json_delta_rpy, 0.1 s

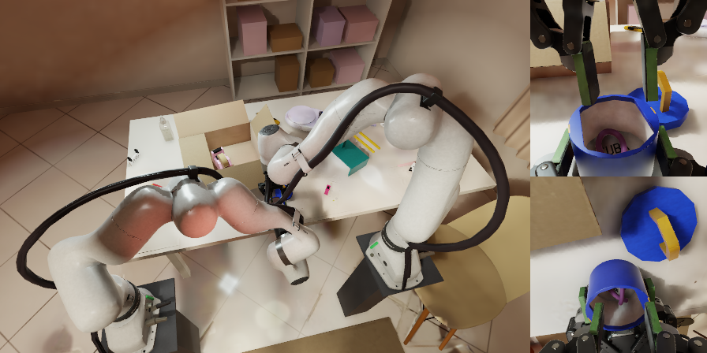R 289 -106 74, -19 -6 -98, -8 -99 8, 37. L 280 -101 22, 99 -1 -16, -1 -100 0, 70. Camera -306 84 1084, 57 -13 -81, -23 -97 0

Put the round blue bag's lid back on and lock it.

{"right": {"position": {"x": 3.2, "y": -2.7, "z": 0.5}, "rotation": {"roll": -0.3, "pitch": -0.7, "yaw": -4.0}, "grip": 0.48}, "left": {"position": {"x": 0.4, "y": -0.1, "z": 0.5}, "grip": 0.35}}
